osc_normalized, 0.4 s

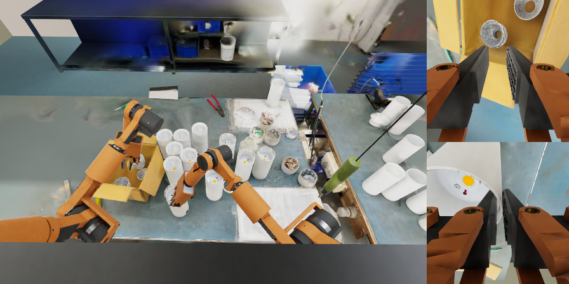R 362 161 163, 0 41 -91, -100 1 1, 5. L 479 347 247, 0 36 -93, 0 -93 -36, 18. Base. Camera 58 1 943, 61 0 -79, 1 -100 0

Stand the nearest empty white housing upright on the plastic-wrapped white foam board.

[-0.085, -0.384, 0.204, 0.004, -0.008, 0.004, 1.00, 0.000, 0.000, 0.000, 0.000, 0.000, 0.000, 0.46, 0.002, 0.000, 0.002]
